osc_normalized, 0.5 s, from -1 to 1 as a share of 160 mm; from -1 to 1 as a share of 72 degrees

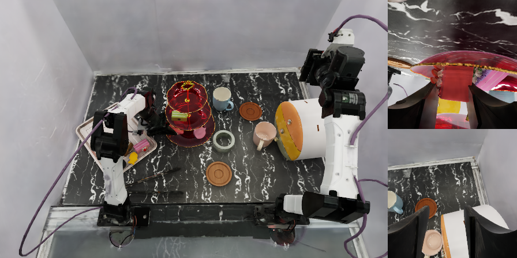R 379 -361 408, 94 -13 -32, -14 -99 0, 48. L 365 123 53, -14 -44 -89, 98 5 -18, 31. Camera -161 9 965, 50 2 -86, -1 -100 -3

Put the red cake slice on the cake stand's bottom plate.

[0.000, 0.000, 0.000, 0.000, 0.000, 0.000, -0.02, 0.002, 0.001, 0.003, 0.000, 0.000, 0.000, 1.00]
